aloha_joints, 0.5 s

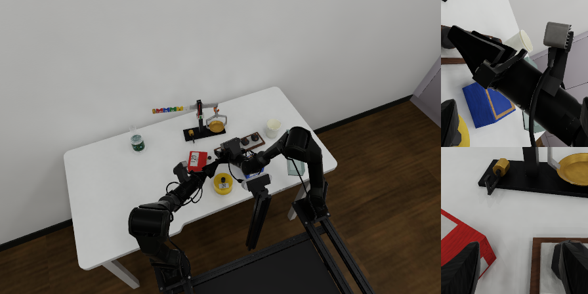R joints 49 111 -43 47 -41 -13, 370 -60 95, 84 21 -50, 15 -98 -16, 50. L joints -27 84 -22 38 -49 -79, 256 44 193, 50 -83 -25, -31 -44 84, 81. Camera -316 243 1181, 53 -23 -81, -40 -92 0
[-0.477, 1.464, -0.392, 0.671, -0.847, -1.382, 0.84, 0.850, 1.935, -0.756, 0.827, -0.710, -0.226, 0.52]

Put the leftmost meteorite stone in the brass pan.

[-0.477, 1.464, -0.392, 0.671, -0.847, -1.382, 0.85, 0.850, 1.998, -0.724, 0.929, -0.787, -0.317, 0.52]
